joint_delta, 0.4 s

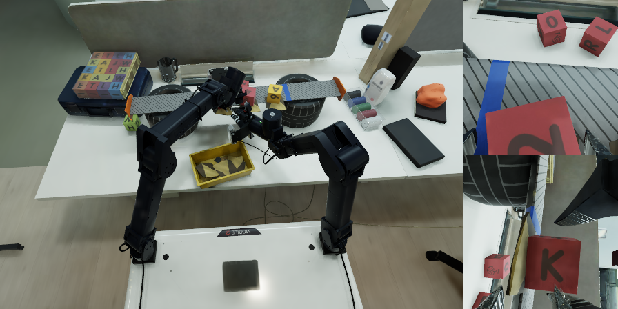R joints 28 107 53 47 -16 -93, 438 -9 160, 70 70 -13, 9 9 99, 32. L joints -38 127 122 -47 -33 -33, 499 37 182, 72 11 -68, 13 -99 -1, 76. Camera -197 9 858, 55 0 -84, -4 -100 -3

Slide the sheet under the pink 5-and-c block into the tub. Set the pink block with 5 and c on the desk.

R504524530488502502501 L501501501508509507501
